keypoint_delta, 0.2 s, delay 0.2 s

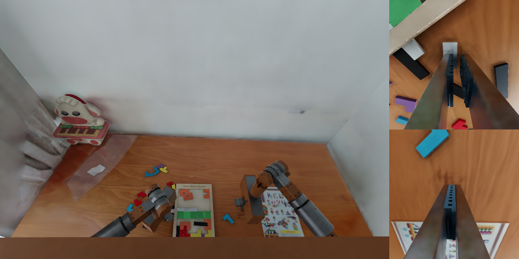R 210 829 267, -3 100 1, 0 -1 100, 0. L -139 866 244, -1 100 0, -51 0 -86, 7. Base. Camera 885, 0 75 66, 100 0 0

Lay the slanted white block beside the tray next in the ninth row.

R500500500 L512496498492500481513500515 B500500500
